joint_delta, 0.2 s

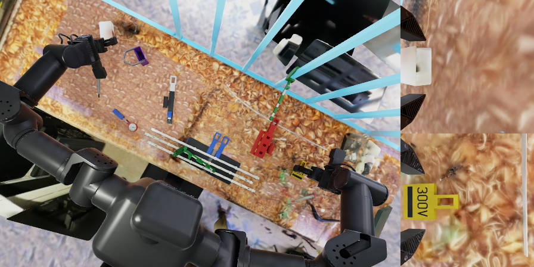R joints 51 -129 -15 -76 -116 58 10, 377 -511 35, -11 -2 -99, 7 -100 1, 81. L joints -11 88 -28 -83 -63 -27 -30, 437 658 22, 47 33 -82, -58 82 0, 79. Camera 295 32 996, -1 -1 -100, 52 -86 0

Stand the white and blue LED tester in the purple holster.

R497500501500501505501499 L494493503506494492499501
